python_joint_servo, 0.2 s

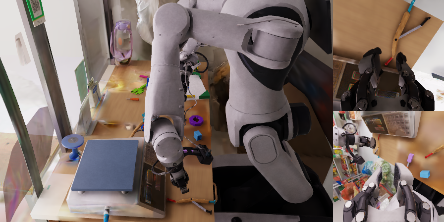R joints -8 -56 -9 -127 65 43 -12, 264 93 223, 18 69 -71, 11 -73 -68, 24. L joints -18 -99 124 -103 64 36 29, 234 377 65, -26 -10 -96, -35 93 0, 28. Camera 245 1013 825, 6 -81 -58, -100 -7 0
right.servo_j([-0.141, -0.975, -0.157, -2.221, 1.138, 0.750, -0.205])
right.gripper.move(0.024)
left.servo_j([-0.307, -1.726, 2.167, -1.801, 1.116, 0.621, 0.500])
left.gripper.move(0.028)

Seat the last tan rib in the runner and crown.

right.servo_j([-0.106, -0.977, -0.193, -2.221, 1.167, 0.717, -0.220])
right.gripper.move(0.025)
left.servo_j([-0.323, -1.720, 2.149, -1.816, 1.193, 0.592, 0.435])
